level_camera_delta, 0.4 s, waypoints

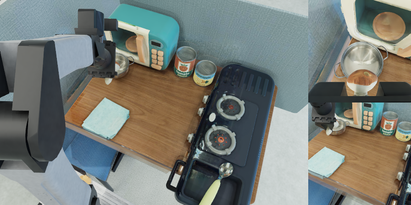R -142 551 426, 4 82 57, 100 -1 -5, 13. Camera 607, 0 86 52, 100 0 0

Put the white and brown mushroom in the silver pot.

R500490532505526500494
